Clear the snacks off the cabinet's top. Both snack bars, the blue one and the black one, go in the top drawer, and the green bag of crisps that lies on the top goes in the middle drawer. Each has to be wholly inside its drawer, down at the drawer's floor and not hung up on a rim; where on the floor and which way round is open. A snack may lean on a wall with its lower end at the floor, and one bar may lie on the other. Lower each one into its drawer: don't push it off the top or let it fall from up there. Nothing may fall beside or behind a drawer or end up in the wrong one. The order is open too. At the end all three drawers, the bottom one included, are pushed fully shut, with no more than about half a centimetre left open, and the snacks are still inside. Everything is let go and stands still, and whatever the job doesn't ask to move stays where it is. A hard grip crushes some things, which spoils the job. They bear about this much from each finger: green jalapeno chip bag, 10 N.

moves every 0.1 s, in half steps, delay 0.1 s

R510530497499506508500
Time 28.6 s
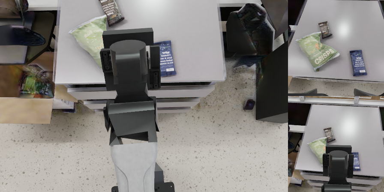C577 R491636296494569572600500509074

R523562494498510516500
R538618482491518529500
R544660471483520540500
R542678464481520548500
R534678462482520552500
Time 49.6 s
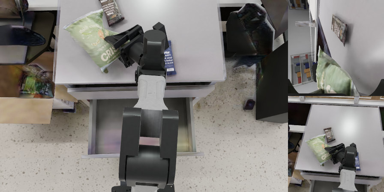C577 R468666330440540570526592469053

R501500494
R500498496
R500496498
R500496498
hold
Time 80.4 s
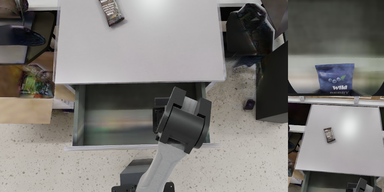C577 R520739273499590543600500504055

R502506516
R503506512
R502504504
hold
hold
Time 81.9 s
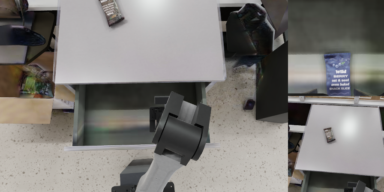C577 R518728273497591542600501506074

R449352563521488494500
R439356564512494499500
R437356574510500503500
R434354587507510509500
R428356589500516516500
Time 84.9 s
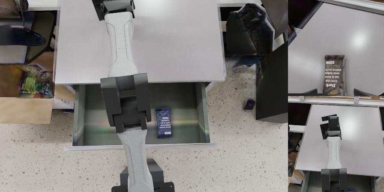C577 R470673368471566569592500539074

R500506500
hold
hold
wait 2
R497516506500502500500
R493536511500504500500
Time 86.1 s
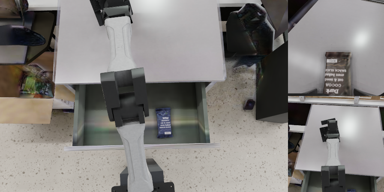C577 R467685371470567568592500540074

R503504508502506500500
R504504504500506500500
R504504502498506500500
R504504502498506500500
R504502502498506500500
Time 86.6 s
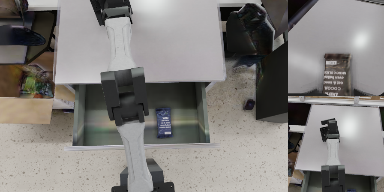C577 R467685372470565569592500540074

R504502498
R502502498
R502502498
hold
hold
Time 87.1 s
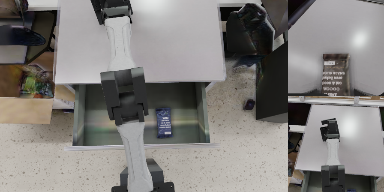C577 R468685372472566570593500538074

hold
R500502498500500500493
R500504498500500500493
R500504498500500500487
R500504498500500500487
R500506498500500500487
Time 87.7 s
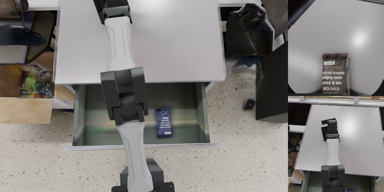C577 R468685372472566570593500537056

R500506498500500500487
R499476490500500500487
R500448480498500500487
R499436454496506500493
R498422429496510500493
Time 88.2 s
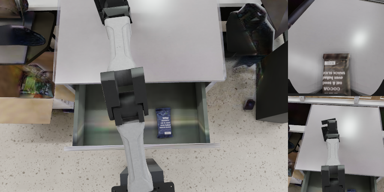C577 R468685370473568568593501537053

R495426401498518502493
R493428384500526502490
R495430365500532504490
R496432357500538504490
R499436351502542504490
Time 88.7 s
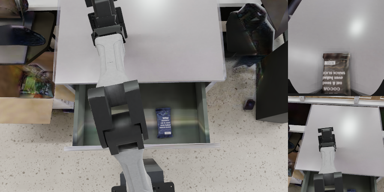C577 R466683341483576563597502523053

R501442351504544502490
R501448351504544502490
R502452353504546502490
R504456354506548503490
R507460350506548503490
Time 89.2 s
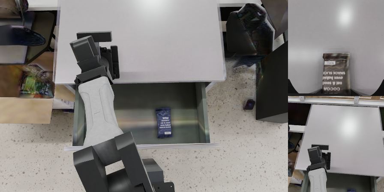C577 R464679306500580560600500500053

R507466350506548501490
R505468352508550501490
R503480364512550501490
R504490372516552504490
R510524411520548502490
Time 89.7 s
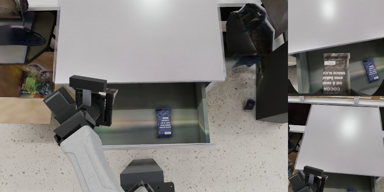C577 R464678271520582554597491479053

R512554445524544503490
R519586492524536501490
R524608519521528496490
R532616534515520490490
R538616538512516485490
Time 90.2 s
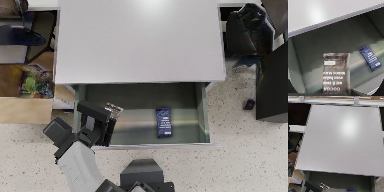C577 R464698267530575559592495460053

R540614543510512483490
R541612543508510483490
R542612541506508481490
R540612541506506481490
R527600545506504485490
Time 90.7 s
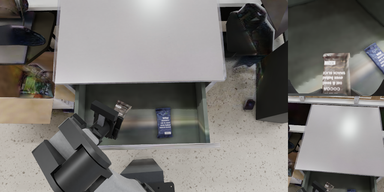C577 R470726275540568561588490453053

R519586546508504487490
R512562540505502491490
R509546531503502492490
R504520523
R502502520
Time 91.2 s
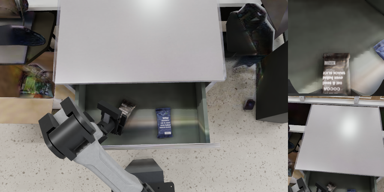C577 R472742280545565561586486451053

R500492518
R500492516
R500492516
R500492516
R498492514
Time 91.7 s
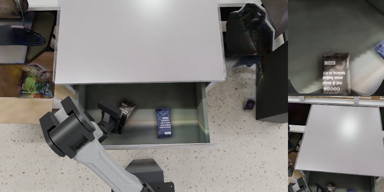C577 R473742281546564561586486451053

R499494510
R497494506
R498496504
R496496504
R496496504
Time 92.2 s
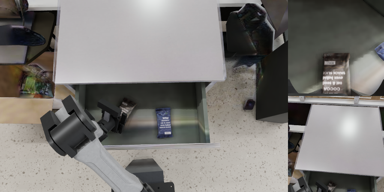C577 R473742282546564562586486451053

R498496504
R496496504
R498496504
R496496504
R498496504
R498496504
R496496504
R498496504
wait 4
R500500498500500500522
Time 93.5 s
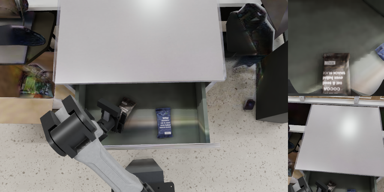C577 R473741282546564562586486451053

R500500500500500500522
R500498498500500500515
hold
R501474492
R504450486
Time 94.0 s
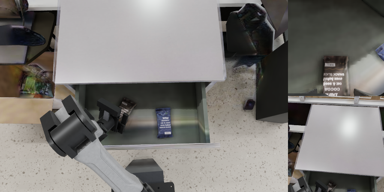C577 R472740282546564562586487450074

R523424474497498512500
R542414464494498521500
R570416449482498534500
R586426437473496543500
R582432435470496551500
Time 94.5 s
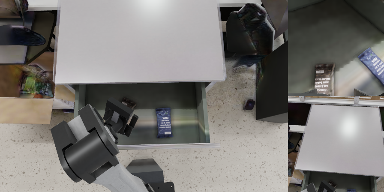C577 R485719277539571559583500445074

R566438433468490555500
R554442434468488557500
R547440437471488561500
R543446438477494562500
R544444449485500561500
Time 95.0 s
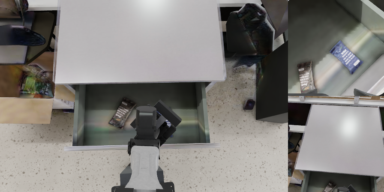C577 R506705261519591536571513431074

R548454453496510554500
R554464450503520549500
R555486436507532541500
R558502430510542535500
R555520426510546533500
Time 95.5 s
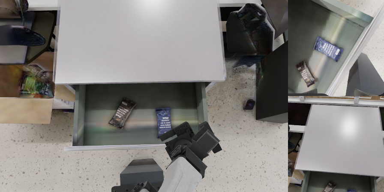C577 R523698247503595531540528413074

R549528423513548532500
R541546440517540526500
R537562456522532521500
R518580484526516517500
R500592502529504513500
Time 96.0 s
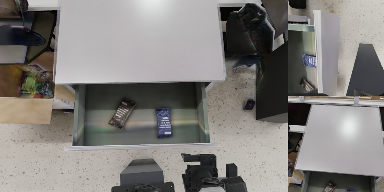C577 R535710232502593538503538407074

R484590516529496511500
R475586521527496511500
R476564534525496511500
R477548544523496511500
R481526548519498508500
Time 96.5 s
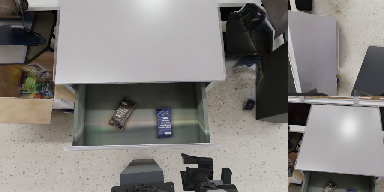C577 R536726235502587549503549413074

R476514550515498510500
R473506547511500513500
R469506543508502515500
R469506545508502515500
R467506545510502517500
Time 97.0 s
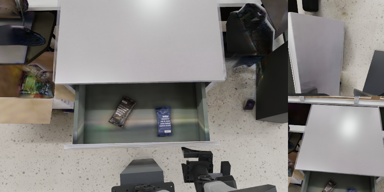C577 R537728242503585553507553415073

R464506566510504517500
R466506587510504517500
R463504617510504519500
R461504631508506521500
R460504638507508523500
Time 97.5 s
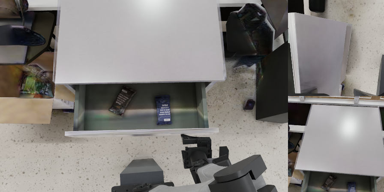C577 R537729258504583556511555417073

R460506640509510525500
R461506634509510525500
R461506631507508525500
R464506609506506523500
R467508593506506521500
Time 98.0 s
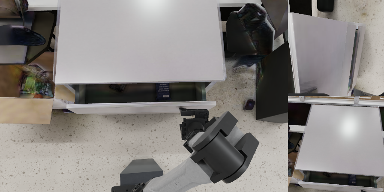C577 R536729285503580559508559420073

R469508563504504519500
R471512541500504516500
R473514529498502514500
R473516525498500514500
R475516527499500512500
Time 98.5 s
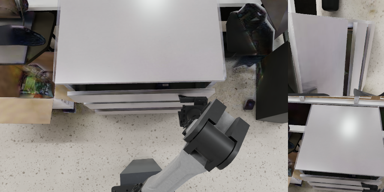C577 R535728294502579561504561421073

R474516531499500512500
R476516532497498510500
R476516532497498510500
R477516524499498510500
R477516524499498508500
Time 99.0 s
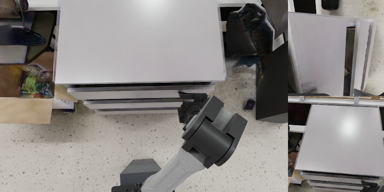C577 R535728297501580560502560420072

R477516524499498506500
R477516524499496506500
R477516524499496506500
R477516524499496506500
R479516524501496506500
R479516524502496504500
R477516524502496504500
R477516524501496506500
R477516522499496506500
R477516522499496506500
R479516524502496504500
R478508498504496504500
R479502471506496505500
R478482459511496507500
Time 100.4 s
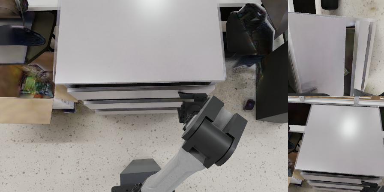C577 R535727297502578562503562422073

R474466449513494510500
R483436476521494506500
R485414510530492505500
R481420522528492505500
R480436518523494509500
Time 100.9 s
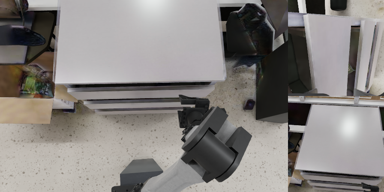C577 R534715294501569572504572431073

R477468506513496511500
R476488497505498513500
R479498494501498510500
R481500494501498510500
R483498494501498508500
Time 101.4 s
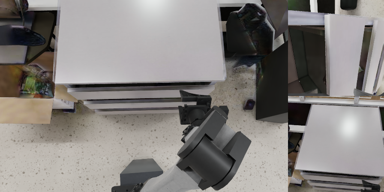C577 R533711296500566575504575434073

R483500494501498508500
R486500496501498506500
R492500499
R496500500
R496502498
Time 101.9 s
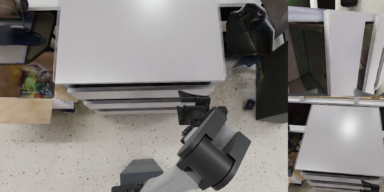C577 R532711295497565576502576435073

R498504498
hold
hold
hold
hold
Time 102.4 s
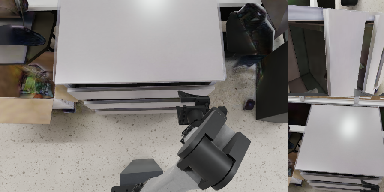C577 R531711295497565576502576435073

hold
hold
hold
hold
hold
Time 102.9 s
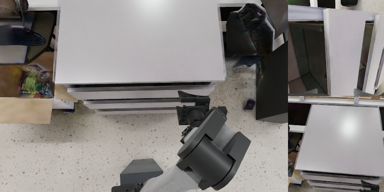C577 R531711295497565576502576435073

hold
hold
hold
hold
hold
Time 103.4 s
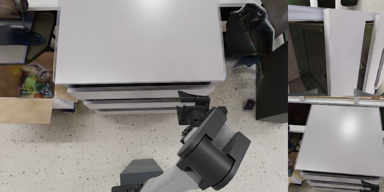C577 R531711295497565576502576435073

done
